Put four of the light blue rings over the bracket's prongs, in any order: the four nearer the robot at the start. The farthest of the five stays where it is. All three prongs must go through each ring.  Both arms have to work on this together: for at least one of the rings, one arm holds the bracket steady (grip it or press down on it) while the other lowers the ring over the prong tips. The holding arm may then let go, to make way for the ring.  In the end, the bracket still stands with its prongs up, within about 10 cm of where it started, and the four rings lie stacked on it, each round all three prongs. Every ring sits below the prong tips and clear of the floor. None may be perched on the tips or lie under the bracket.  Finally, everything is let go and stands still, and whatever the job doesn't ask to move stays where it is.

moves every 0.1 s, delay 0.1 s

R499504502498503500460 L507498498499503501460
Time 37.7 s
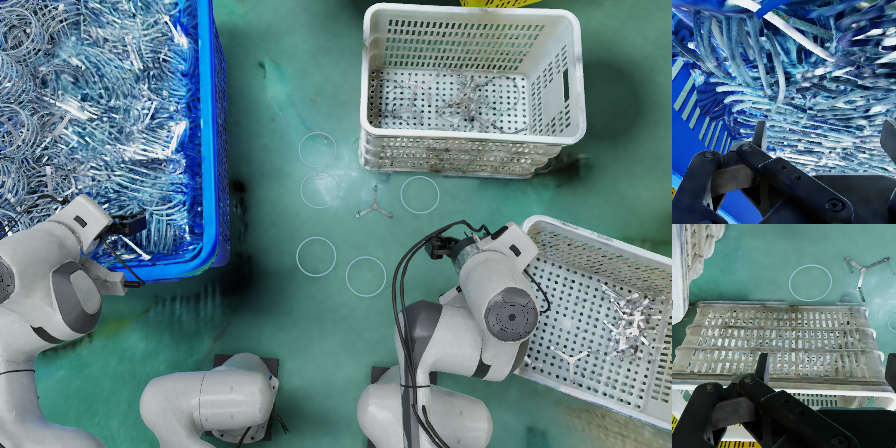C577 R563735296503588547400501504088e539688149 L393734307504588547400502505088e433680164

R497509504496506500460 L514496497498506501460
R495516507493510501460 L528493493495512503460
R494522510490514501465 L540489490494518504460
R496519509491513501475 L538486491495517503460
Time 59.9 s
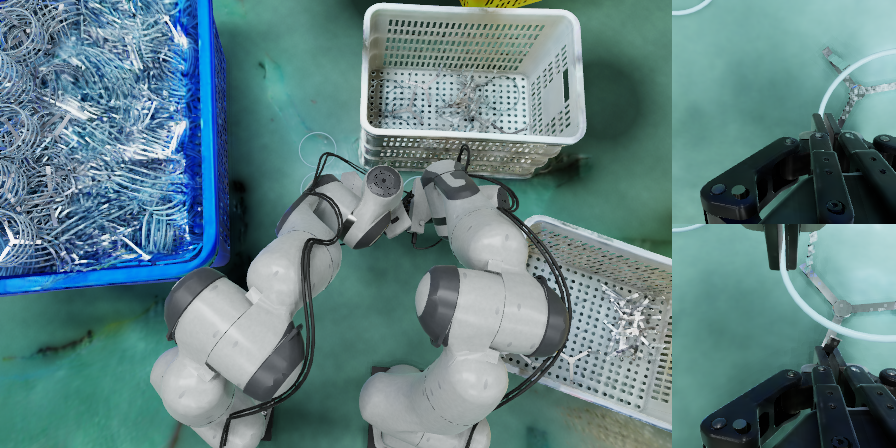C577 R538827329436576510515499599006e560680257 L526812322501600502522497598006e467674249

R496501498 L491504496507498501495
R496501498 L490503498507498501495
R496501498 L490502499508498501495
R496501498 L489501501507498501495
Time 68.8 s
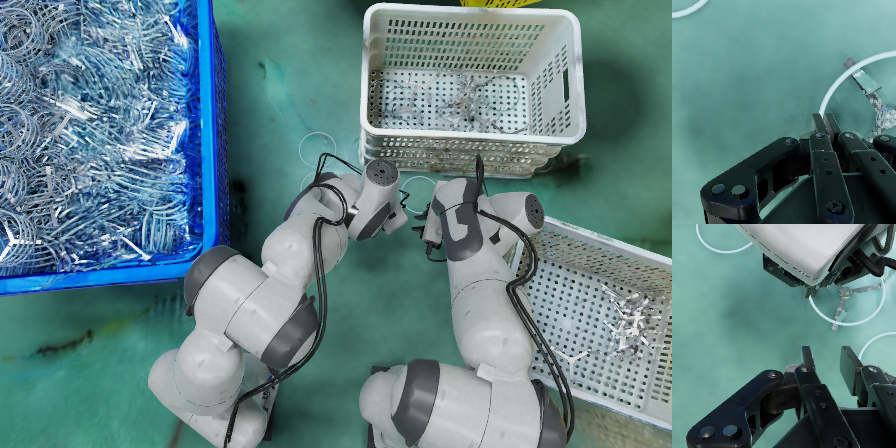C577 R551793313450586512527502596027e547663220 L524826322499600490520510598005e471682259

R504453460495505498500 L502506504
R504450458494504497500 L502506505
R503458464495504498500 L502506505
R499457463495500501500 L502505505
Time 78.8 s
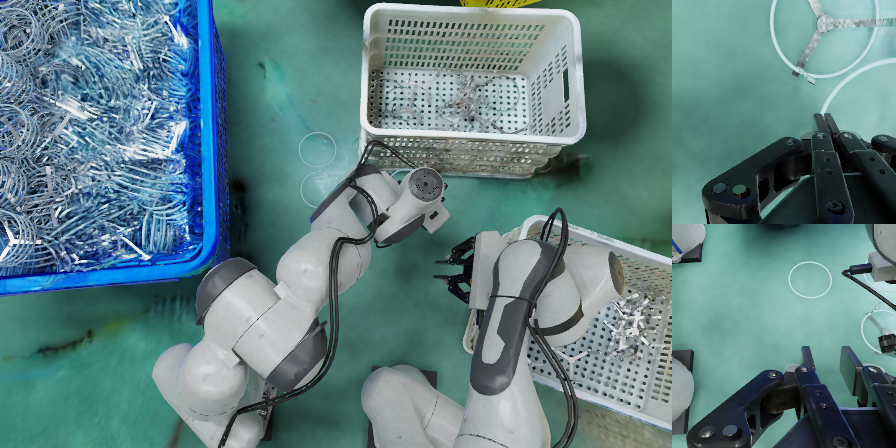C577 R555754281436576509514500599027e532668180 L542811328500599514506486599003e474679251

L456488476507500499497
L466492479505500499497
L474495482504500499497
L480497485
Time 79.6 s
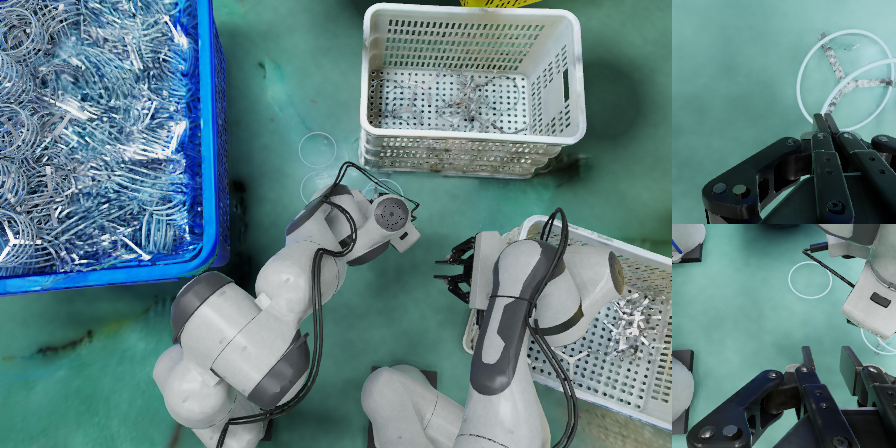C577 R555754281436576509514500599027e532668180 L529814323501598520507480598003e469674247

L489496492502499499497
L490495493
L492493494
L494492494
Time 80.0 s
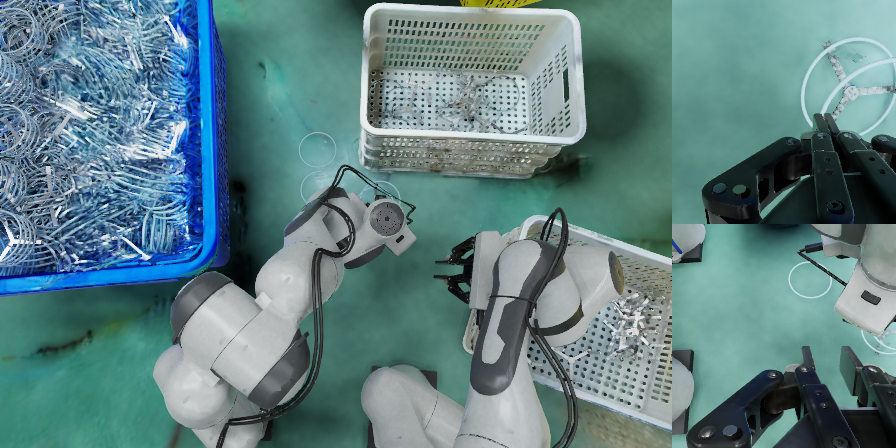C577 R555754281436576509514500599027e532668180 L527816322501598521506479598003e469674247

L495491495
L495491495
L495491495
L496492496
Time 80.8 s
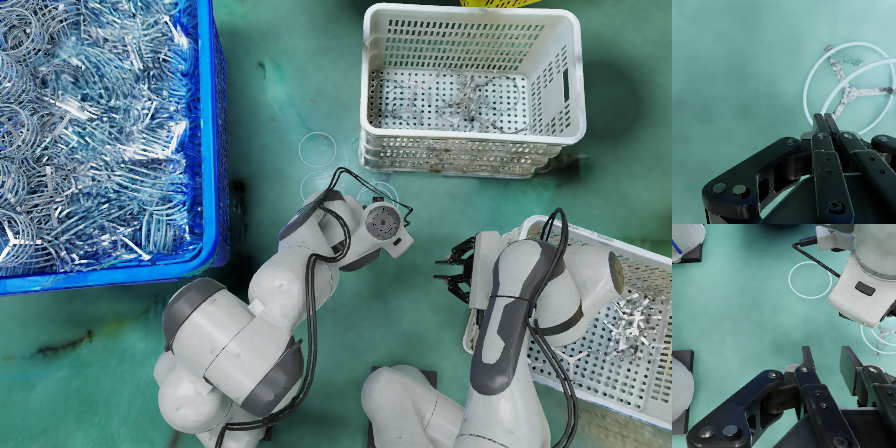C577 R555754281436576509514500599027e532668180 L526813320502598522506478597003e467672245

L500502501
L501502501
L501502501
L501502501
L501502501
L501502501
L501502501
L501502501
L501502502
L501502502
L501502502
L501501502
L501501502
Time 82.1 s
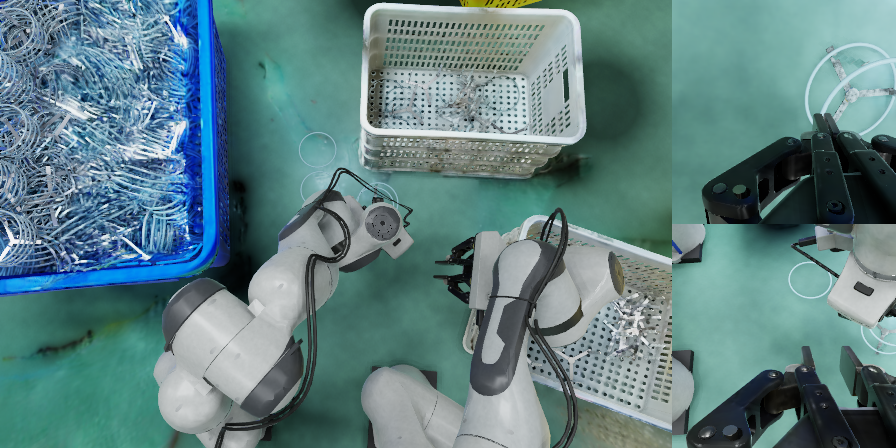C577 R555754281436576509514500599027e532668180 L526814320502598522506478597003e467672245

L501500502
hold
hold
hold
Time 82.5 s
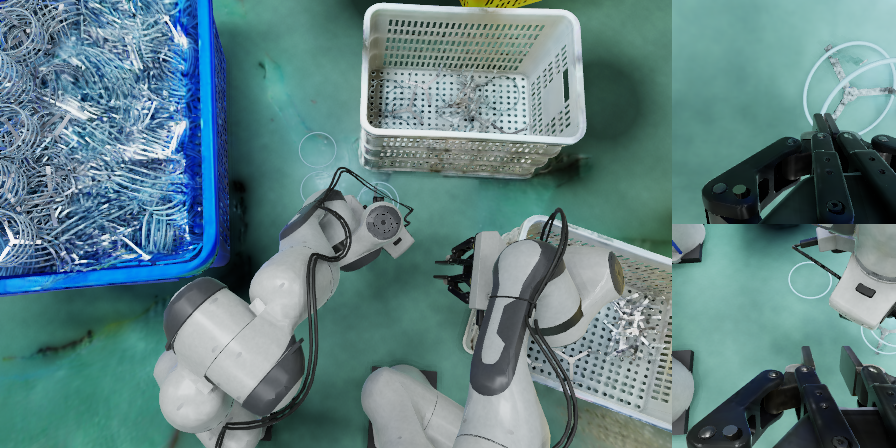C577 R555754281436576509514500599027e532668180 L526814321502598522506478597003e467673245

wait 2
L496501498
L493502496
L493504496
L493506496
L495508496
L496509497
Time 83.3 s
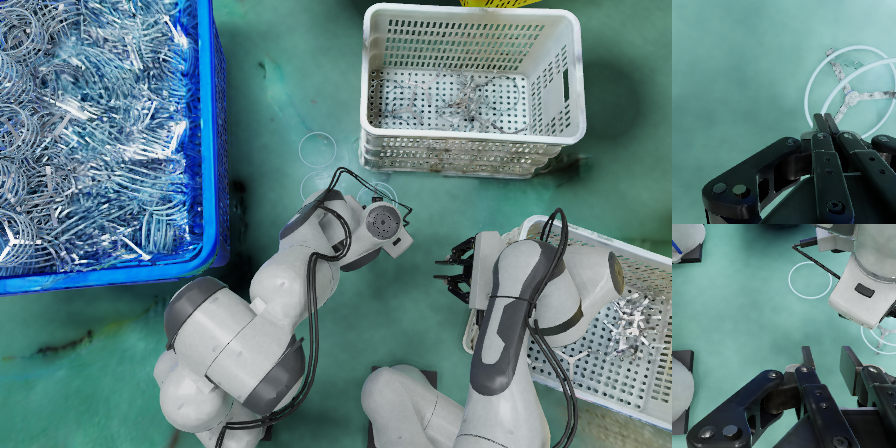C577 R555754281436576510514500599027e532668180 L525815321501598522506478597003e467673245

L497510497
L499510498
L500507502
L501505506
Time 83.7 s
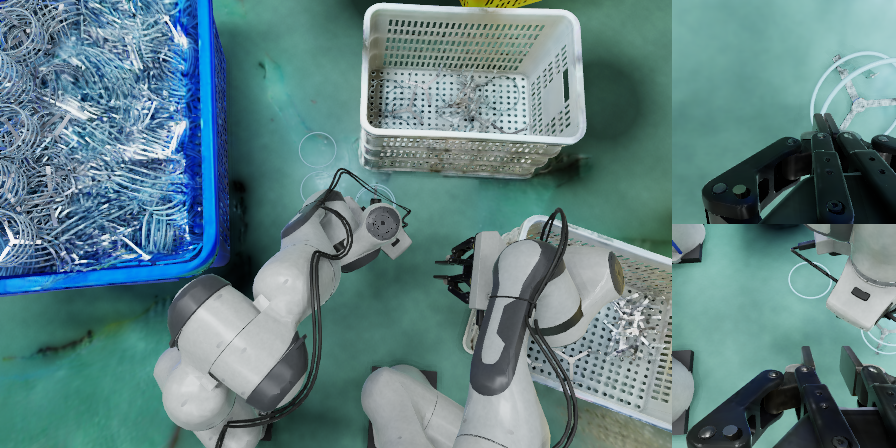C577 R555754281436576510514500599027e532668180 L524818320499598521506479598003e468674246

L502502510
L502501513
L503500514
L502501513
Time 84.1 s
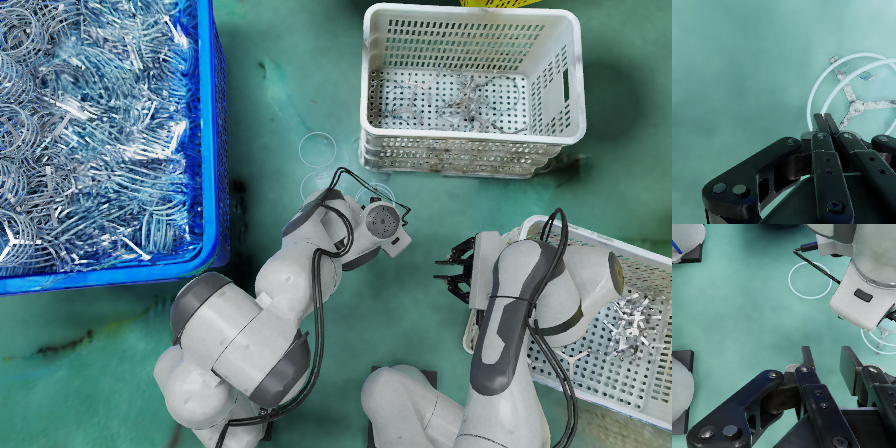C577 R555754281436576510514500599027e532668180 L524818322499598521505479598003e469675247

L502502510500502499497
L501502507498502499497
L501504503496502499497
L501506501495502499497
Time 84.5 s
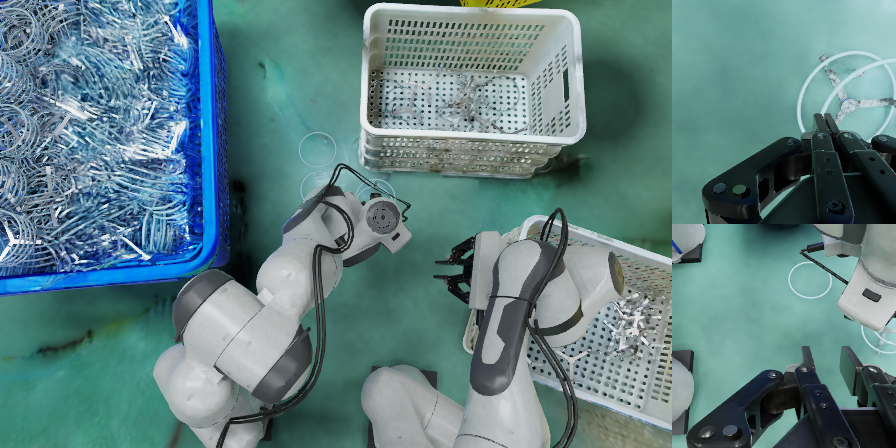C577 R555754281436576510514500599027e532668180 L524818324499598521505479598003e469675249

L501509498492502499497
L501512495491502499497
L502514496489502499497
L502515497489501499497
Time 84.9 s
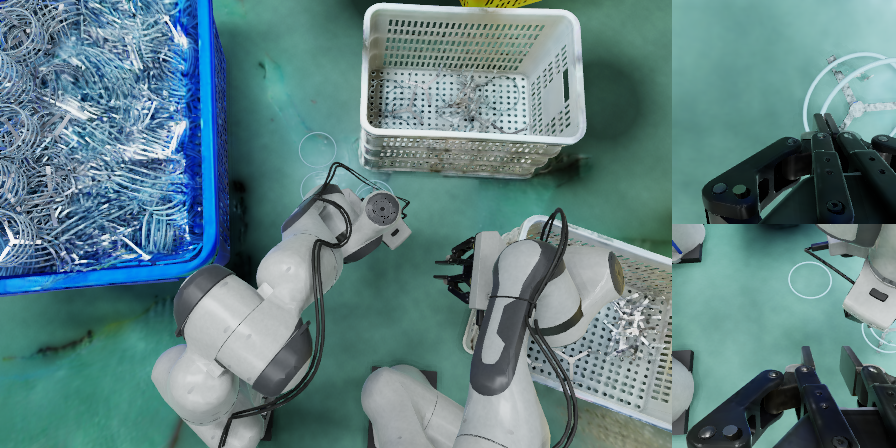C577 R555754281436576510514500599027e532668180 L524820324499599515505485599003e469676251

L503514498489501499497
L504511499492502499497
L504510499493502498497
L504509499494502498497
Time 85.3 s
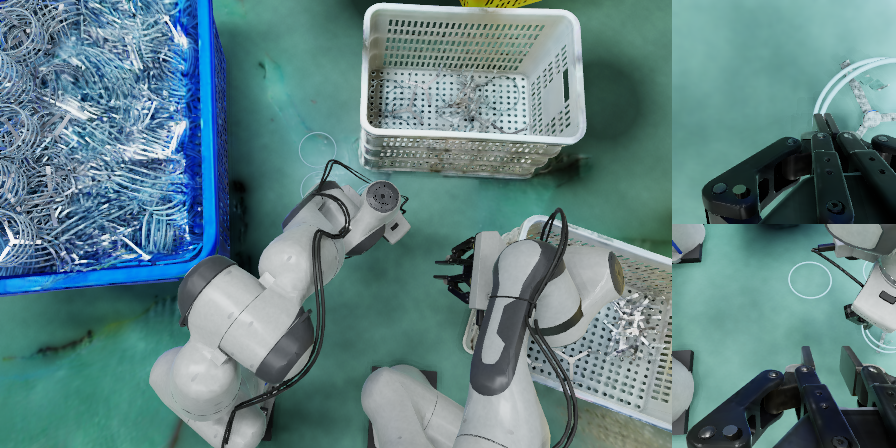C577 R555754281436576510514500599027e532668180 L523824323498600507505493600003e470679254

L504510498493501498497
L503509499494501498497
L504506499495501498497
L504504500497502498497
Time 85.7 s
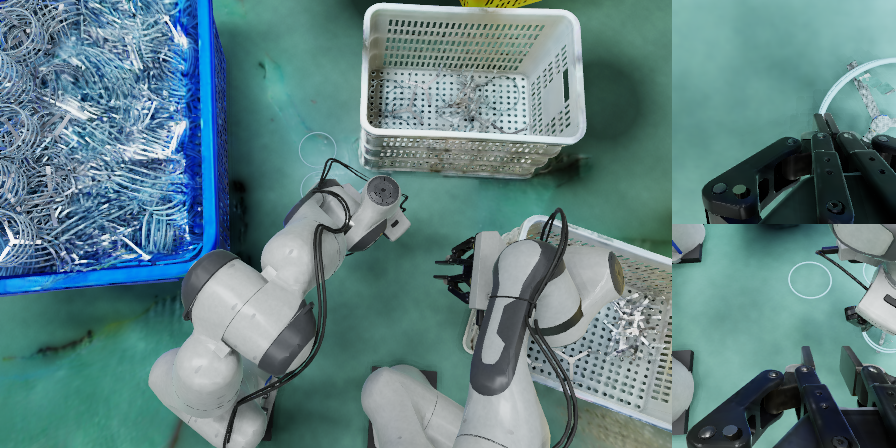C577 R555754281436576510514500599027e532668180 L524827323498600502505498600003e470681257

L504502499497502498497
L503500498498502497497
L503500498498501497497
L502499498498501497497
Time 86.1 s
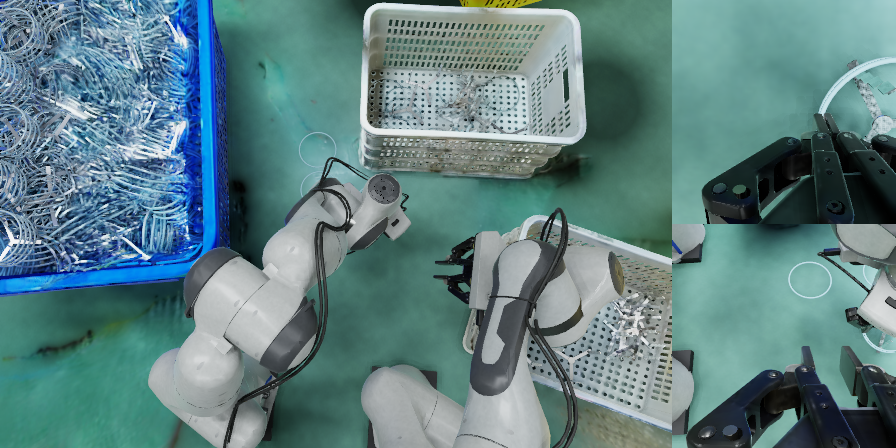C577 R555754281436576510514500599027e532668180 L524827323498600501505499600003e471681258

L501500499
hold
hold
hold
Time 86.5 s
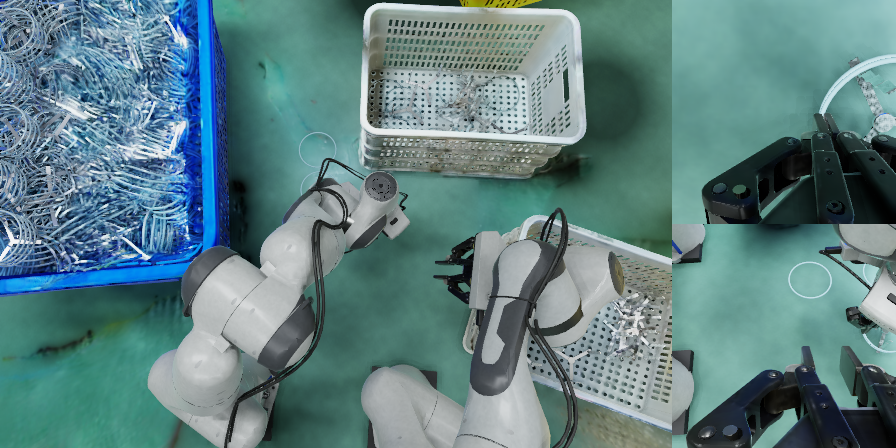C577 R555754281436576510514500599027e532668180 L524827323500600500506500600003e470681258

hold
hold
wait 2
L500500500500500500515
L500500500500500500515
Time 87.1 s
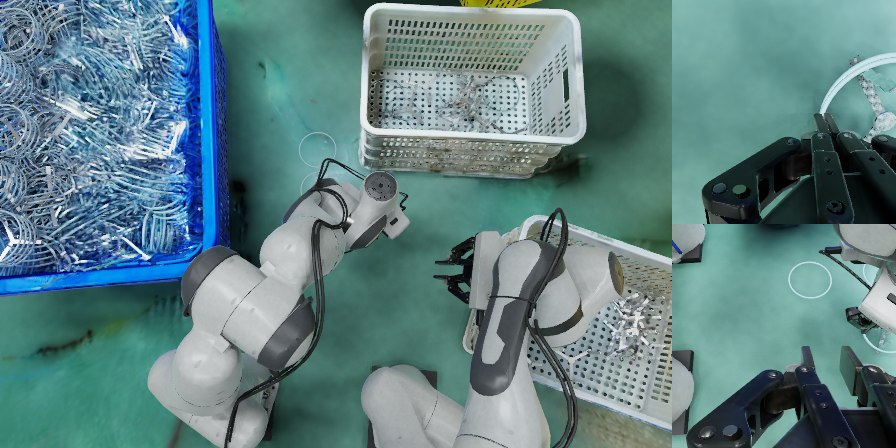C577 R555754281436576510514500599027e532668180 L525827323500600499506501600005e470681258

L500500500500500500513
hold
hold
hold
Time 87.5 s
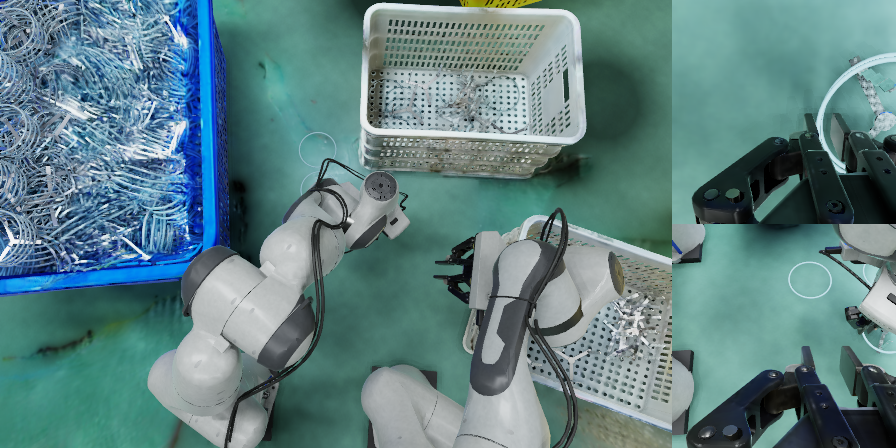C577 R555754281436576510514500599027e532668180 L525827323500600499506500600018e469680257

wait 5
L500492499
L500483499
L499462496
L499442494
L489437483500494501500
L478440473500487501500
L466461463500480501500
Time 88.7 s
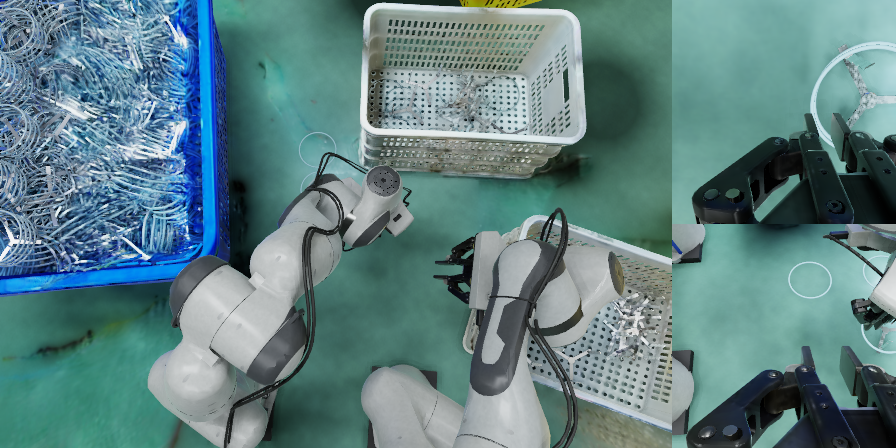C577 R555754281436576510514500599027e532668180 L525814322501600500503500600018e465675251

L459480455500476501500
L456494453500474502500
L456500455501473501500
L458501458502472500500
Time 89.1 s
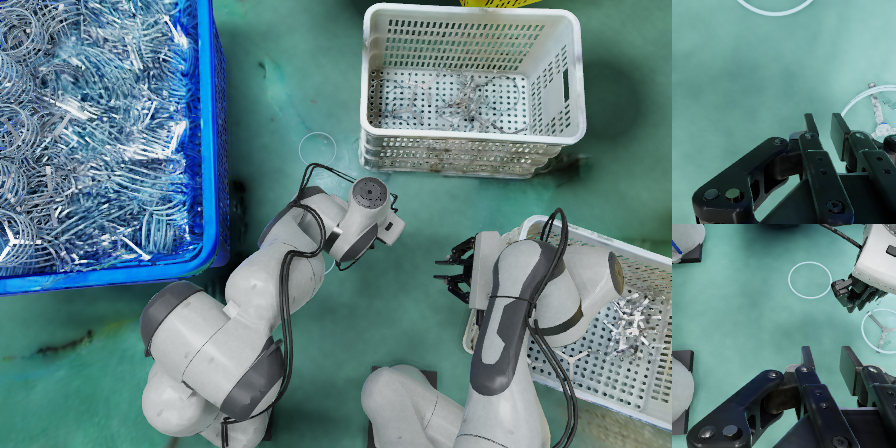C577 R555754281436576510514500599027e532668180 L515811310499600498480502598018e459669242

L459500460502472500500
L460499460502472500500
L461499461502472500500
L465506464503475499500
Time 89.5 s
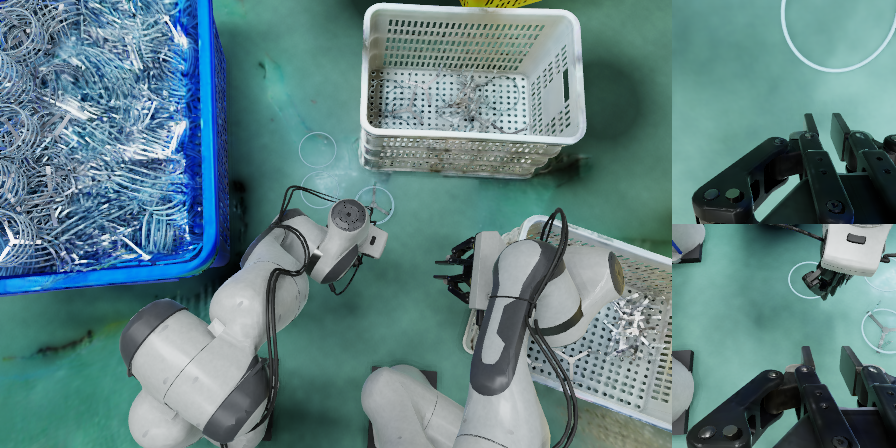C577 R555754281436576510514500599027e532668180 L504814299499600497455502589018e455666236

L469511468503478499500
L474514473503481499500
L481511481502486500500
L488510489502490500500
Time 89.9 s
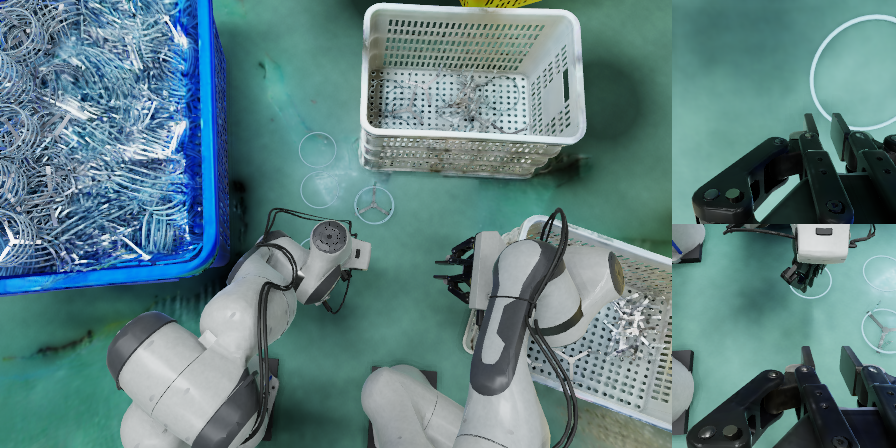C577 R555754281436576510514500599027e532668180 L496819291499600498440501580018e453665233

L494510495502493499500
L496512498502495499500
L497513499502496499500
L498514500501496500500
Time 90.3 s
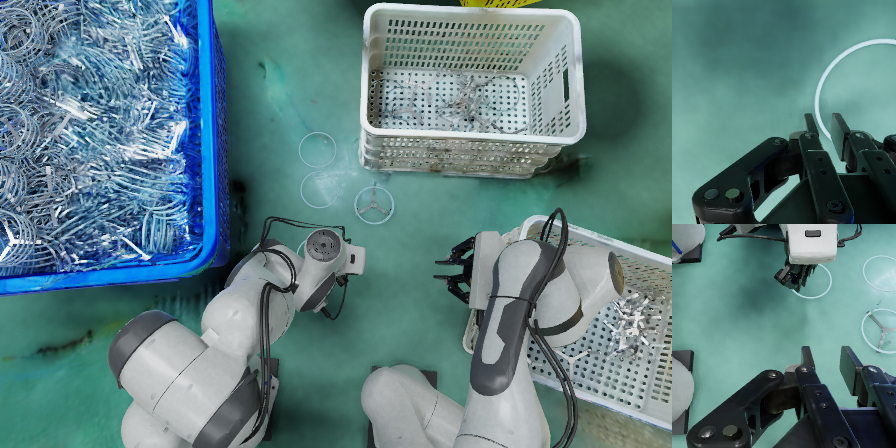C577 R555754281436576510514500599027e532668180 L495821289500600499437501578018e453665234

L498513500501496500500
L498512501501496500500
L499511501501497500500
L499510501501497500500
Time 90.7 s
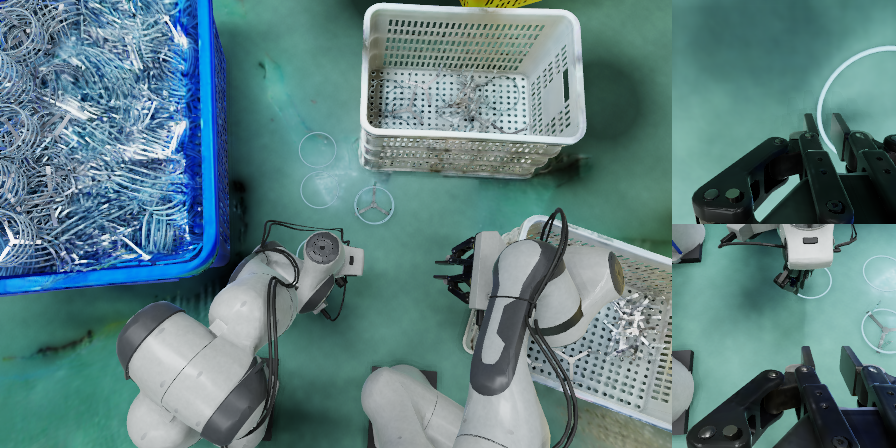C577 R555754281436576510514500599027e532668180 L494825288500600499436501577018e455666237

L499507501
L500504502
L500502503
L500501503
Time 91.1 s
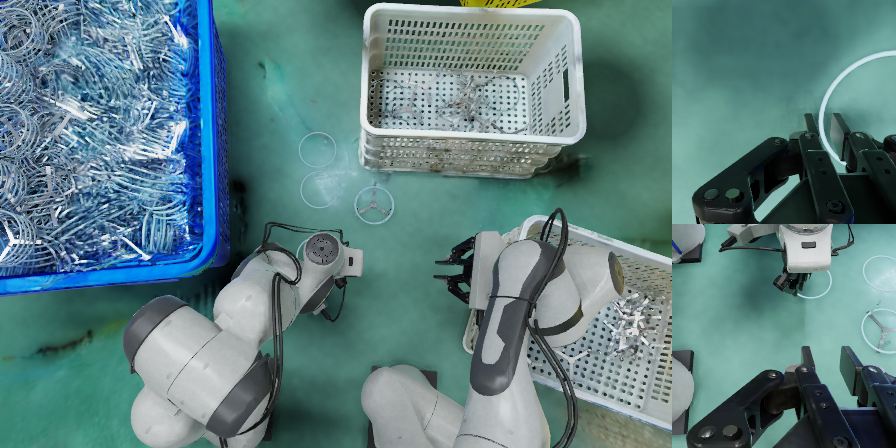C577 R555754281436576510514500599027e532668180 L494826288500600498435501576018e456667238

L500500503
L501500503
L501501502
hold
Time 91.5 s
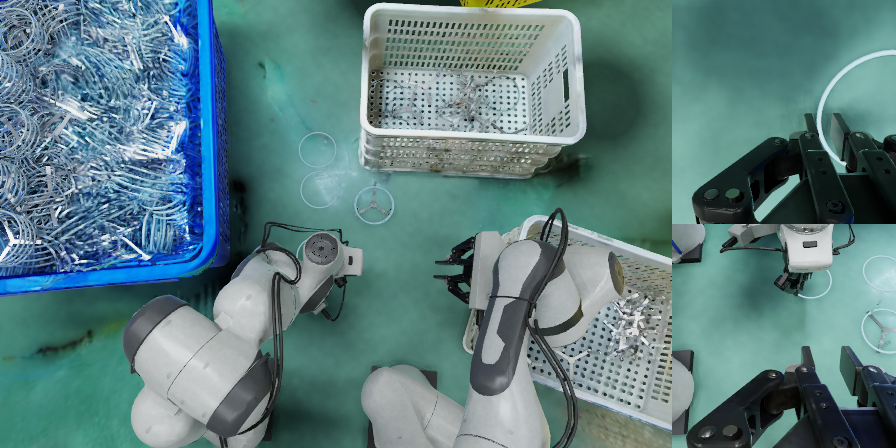C577 R555754281436576510514500599027e532668180 L494826289500600499434501575018e456667239

hold
hold
hold
hold
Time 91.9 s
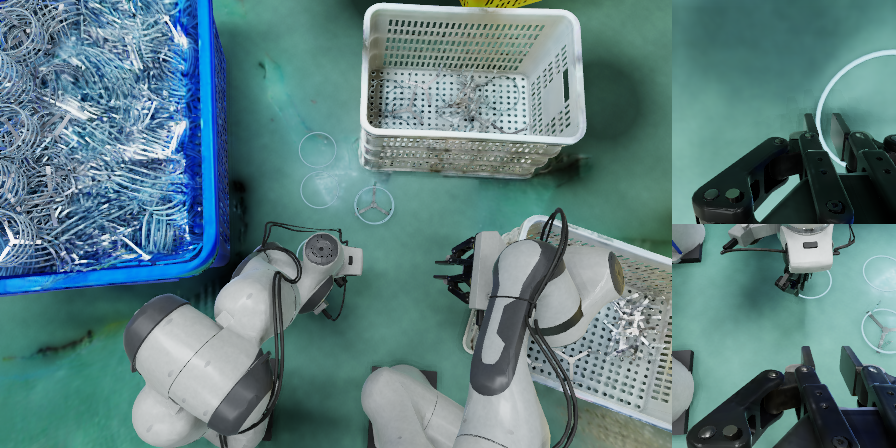C577 R555754281436576510514500599027e532668180 L494827289500600499434500575018e457667239

L499502501
L498505502
L498505502
L499506501
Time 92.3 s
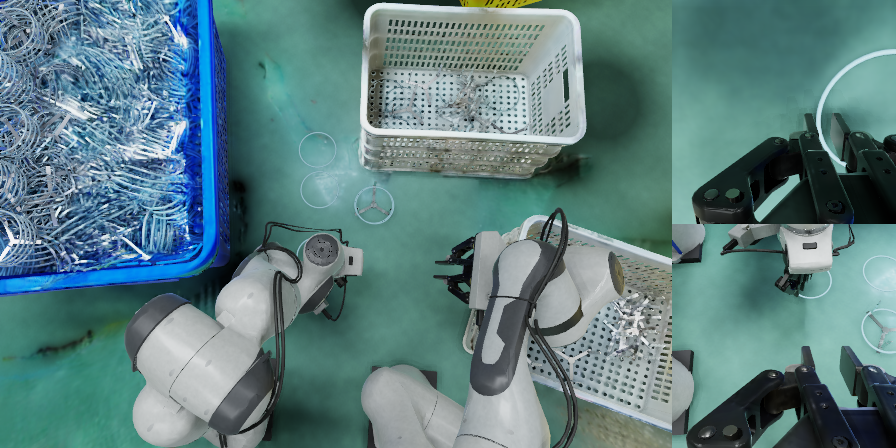C577 R555754281436576510514500599027e532668180 L494827289500600500434500575018e457668240

L500505501
L500505502
L501504502
L501504502
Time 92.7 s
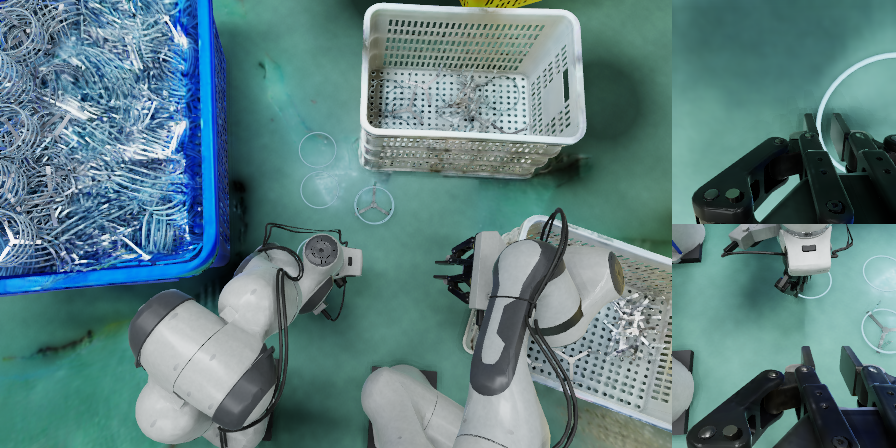C577 R555754281436576510514500599027e532668180 L494829289500600500434500575018e458668241

L501505502
L501505502
L501505502
L501505502
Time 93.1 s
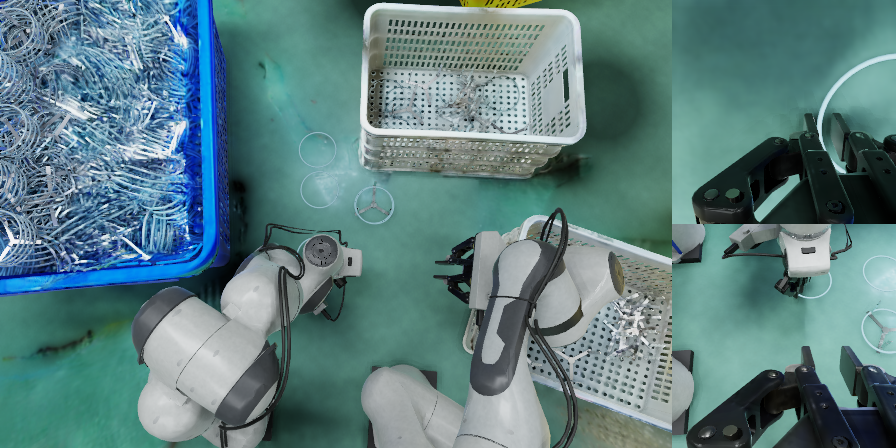C577 R555754281436576510514500599027e532668180 L494830289500600500434500575018e458669242

L501506502
L501507502
L501508502
L500500500
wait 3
L500502500
L500504500
L500504500500500500483
L500504500500500500483
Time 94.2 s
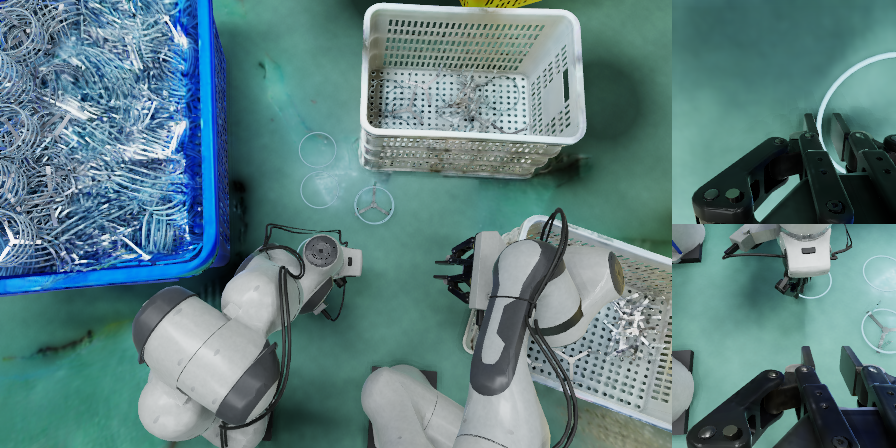C577 R555754281436576510514500599027e532668180 L494830289500600500434500575015e458669242

L500504500500500500486
L500504499500500500495
L501504499
L501504499
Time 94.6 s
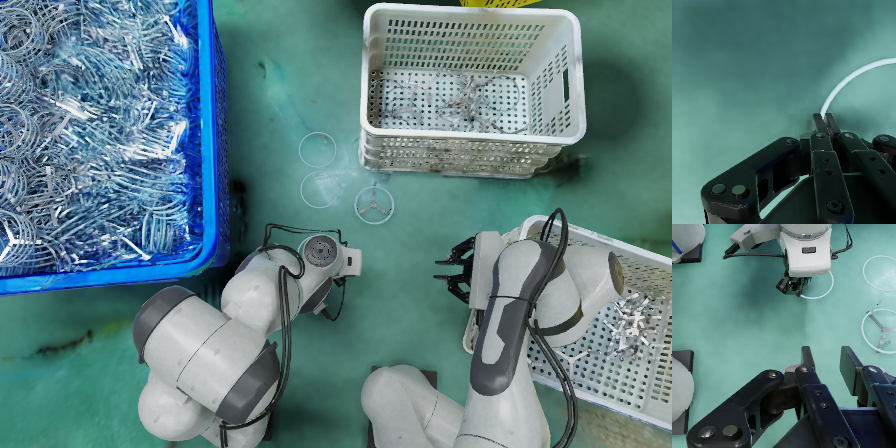C577 R555754281436576510514500599027e532668180 L494830289500600500434500575005e458668241

L501504499
L501504499
L501504499
L501504499
L501495499
L501485499
L504464502500502501496
L507443505501504501496
L516431515503511502496
L522428523505517503496
L526442527506521503496
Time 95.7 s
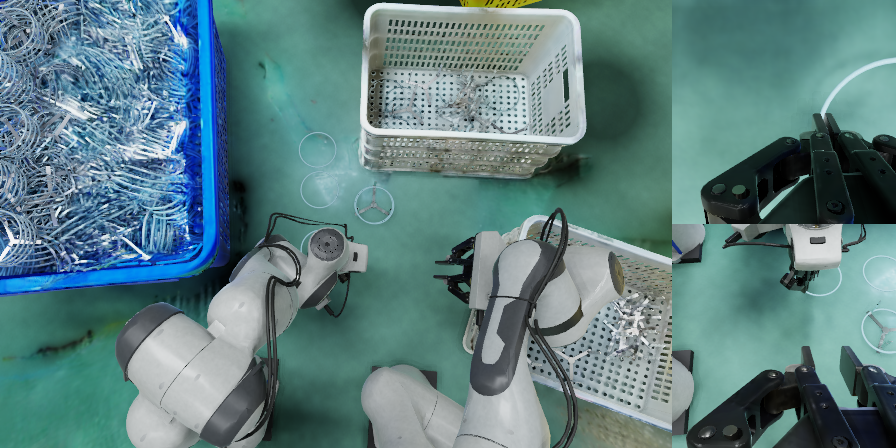C577 R555754281436576510514500599027e532668180 L498817294499600502440497580005e454665234

L528459529505523504496
L521478520503518503496
L522490521503519504496
L525498525503521504496
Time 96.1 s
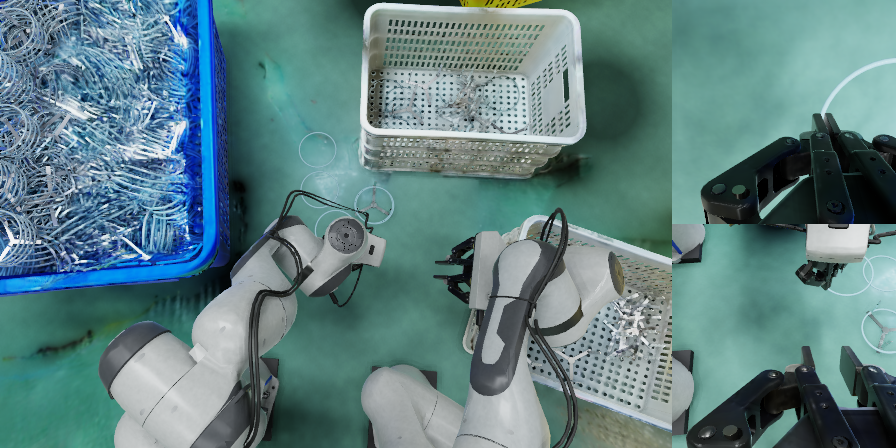C577 R555754281436576510514500599027e532668180 L506807302498599510456490589005e452664230

L520501520502518504496
L525503525502519503496
L529504529504521503496
L524502524503517502496
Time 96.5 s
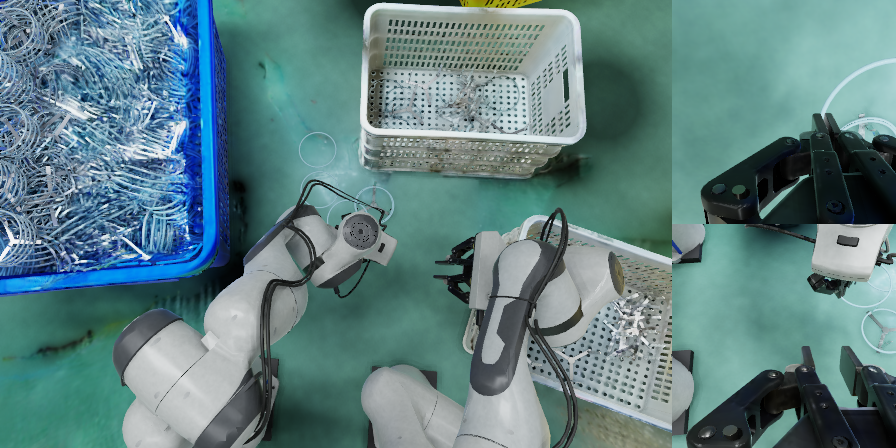C577 R555754281436576510514500599027e532668180 L511807308497599514471486595005e455666234

L526503525503517502496
L525503524503517501496
L525502524504517501496
L520501519503513500496
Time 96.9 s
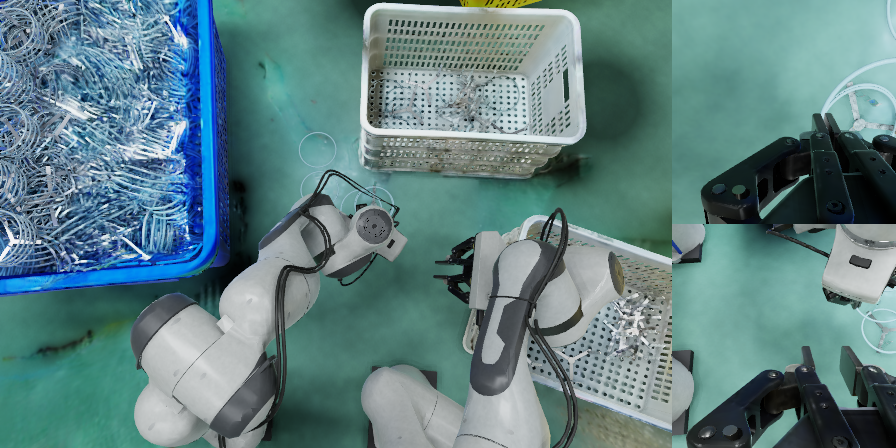C577 R555754281436576510514500599027e532668180 L518808314497598518487482597005e459668239

L516505514502511500496
L512507511501509500496
L510509510501508500496
L508508509501506500496
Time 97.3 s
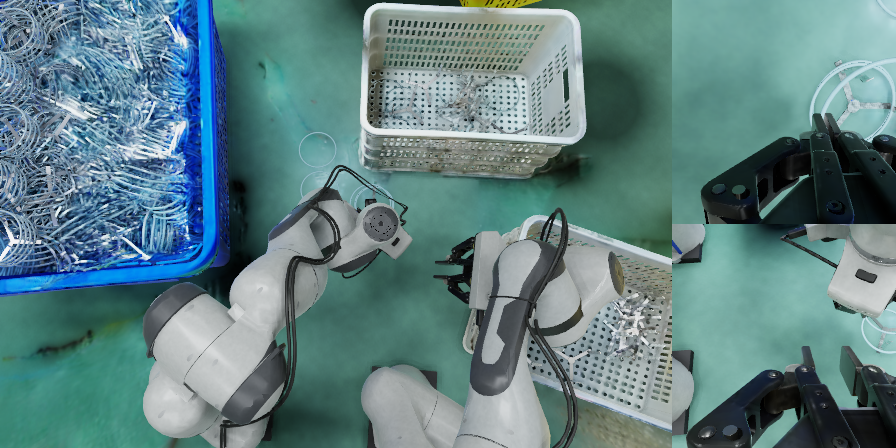C577 R555754281436576510514500599027e532668180 L523810318499598521496479598005e462670243

L507507509501506500496
L506506509501505500496
L506505509502505500496
L505505510502505500496
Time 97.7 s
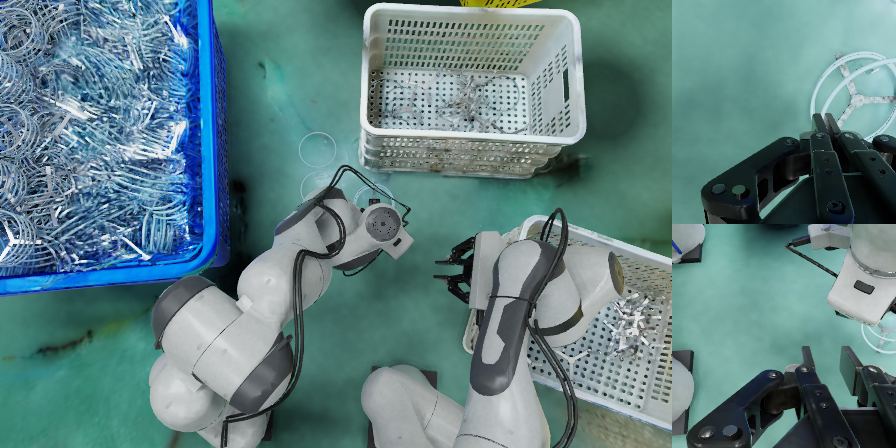C577 R555754281436576510514500599027e532668180 L524813319500598521500479598005e464672246

L504502508501504500496
L503500507
L502498506
L502497505
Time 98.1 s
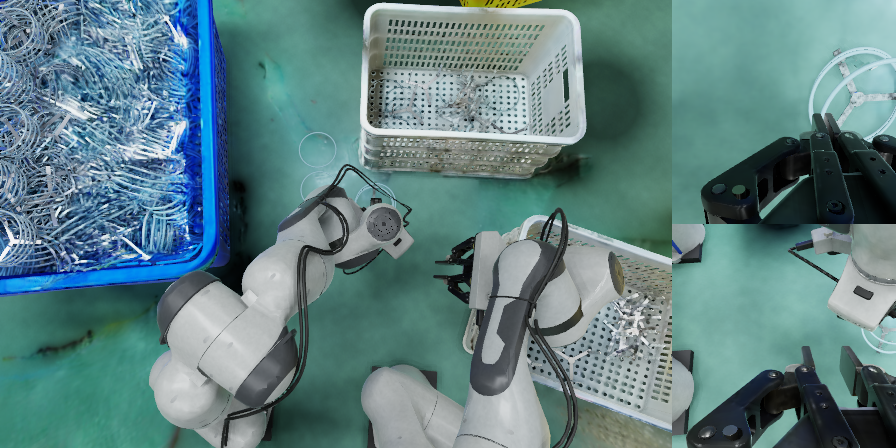C577 R555754281436576510514500599027e532668180 L525815320500598522502478598005e465673247

L501496505
L501496504
L500497504
L500498502
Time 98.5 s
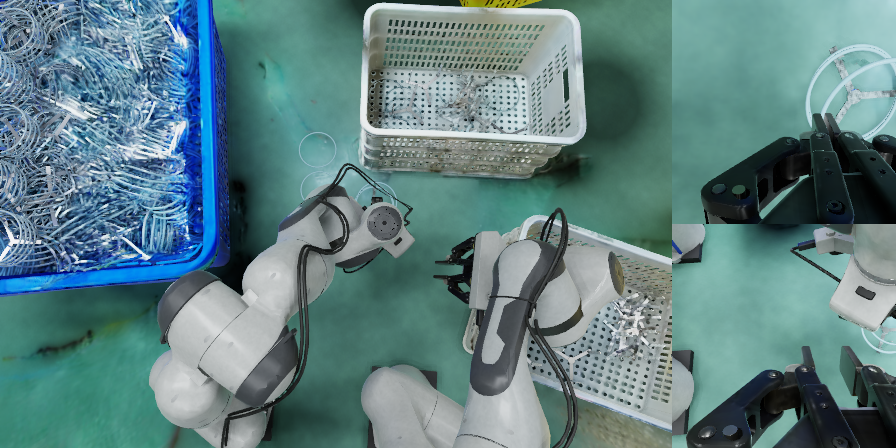C577 R555754281436576510514500599027e532668180 L525814321500598522503478597005e465673248

hold
hold
hold
hold
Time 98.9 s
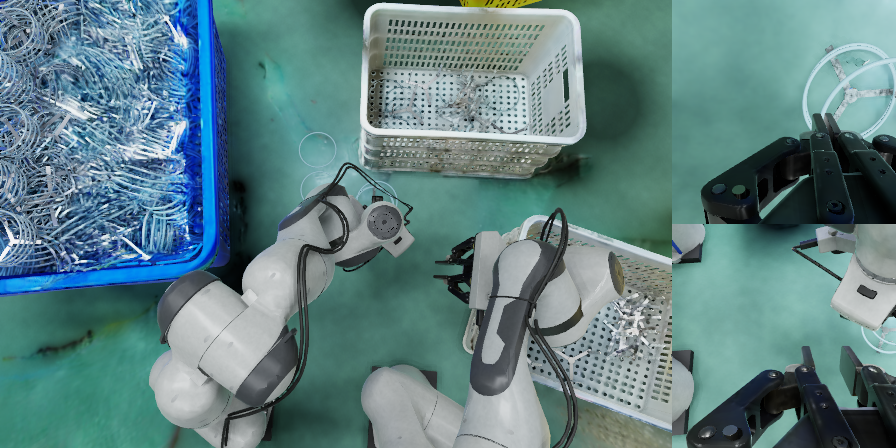C577 R555754281436576510514500599027e532668180 L525814321500597522504478597005e465673248

L497502499
L495505498
L495508497
L495511497
L496512496
L497512496
L498510500
